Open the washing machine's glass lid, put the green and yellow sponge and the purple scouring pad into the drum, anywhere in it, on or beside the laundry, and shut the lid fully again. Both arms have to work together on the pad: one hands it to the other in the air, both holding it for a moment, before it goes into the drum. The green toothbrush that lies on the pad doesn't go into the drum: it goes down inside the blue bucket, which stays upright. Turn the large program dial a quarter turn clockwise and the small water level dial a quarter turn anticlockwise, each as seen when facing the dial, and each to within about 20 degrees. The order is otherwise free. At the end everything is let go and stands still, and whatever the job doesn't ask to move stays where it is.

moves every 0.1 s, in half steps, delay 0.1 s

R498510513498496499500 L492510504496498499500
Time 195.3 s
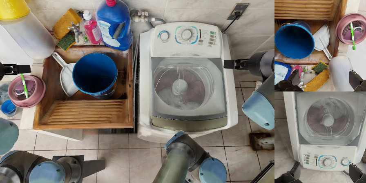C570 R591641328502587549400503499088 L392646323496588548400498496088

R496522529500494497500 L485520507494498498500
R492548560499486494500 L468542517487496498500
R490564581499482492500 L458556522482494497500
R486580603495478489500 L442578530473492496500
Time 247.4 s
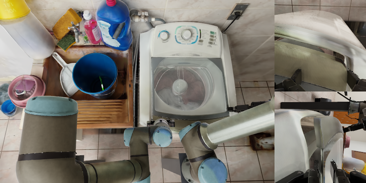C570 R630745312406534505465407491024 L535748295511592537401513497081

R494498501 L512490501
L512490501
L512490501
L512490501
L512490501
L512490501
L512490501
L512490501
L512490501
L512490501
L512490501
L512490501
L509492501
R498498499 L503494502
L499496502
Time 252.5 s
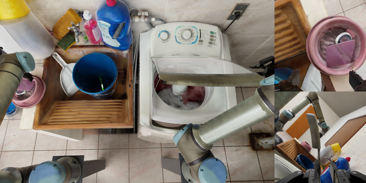C570 R628676343400497505505434575024 L352715345501600500407501536088

R501454574471512509500 L435578498
R503460578470514508500 L455560498
R503464578470514508500 L468542497
R504468581470514508500 L487518498
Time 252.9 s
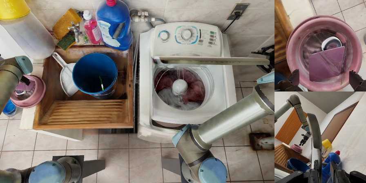C570 R629667357401493514516450585024 L343726345501600500407501536088

R503470583471514506500 L494508498
R504476584469514505500
R503480586469516505500
R503484586469516505500
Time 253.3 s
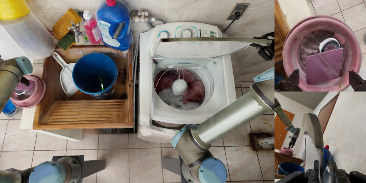C570 R629662372403492524525468591024 L342727345501600499407501536088

R505488587470516504500
R505492587470516504500
R505496587470516504500
R504500581473514503500
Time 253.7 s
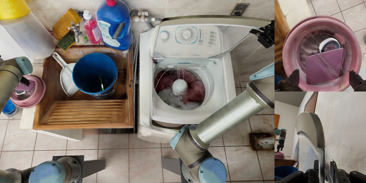C570 R630659387407495536536487592024 L342727345501600499407501536088

R504504574476512500500
R503506561480508501500
R502506553483506500500
R501506540487504501500
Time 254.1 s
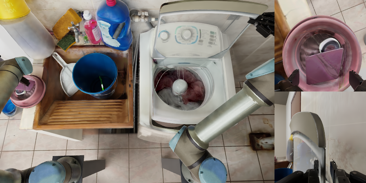C570 R630659398409500541541499591024 L342727345501600499407501536088

R501508533488502499500
R502508521494500498500
R501506516
R500504507500500500516
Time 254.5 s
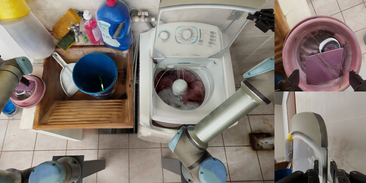C570 R630659403409503542542505591024 L342727345501600499407501536088

R499504504500500500516
R502506501500500500515
R502506501
R502504501
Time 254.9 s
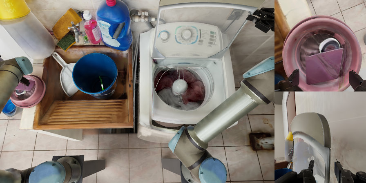C570 R630659404409502542542505591040 L342727345501600499407501536088

R502504501
R502504501
hold
hold
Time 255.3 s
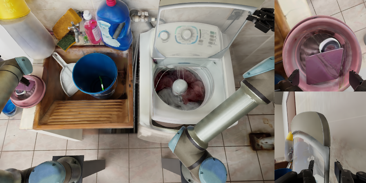C570 R630660404409502542542505591040 L342727345501600499407501536088

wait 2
R512500501
R524500500
R540500499
R550500499
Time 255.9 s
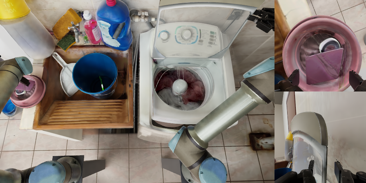C570 R633660404409503542542505591040 L342727345501600499407501536088

R543500498
R533500499
R514500498
R507500500
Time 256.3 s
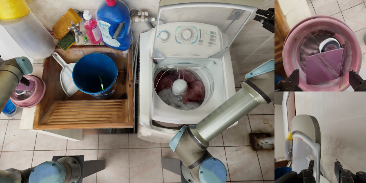C570 R640660404409503542542505591040 L342727345501600499407501536088

hold
hold
hold
hold
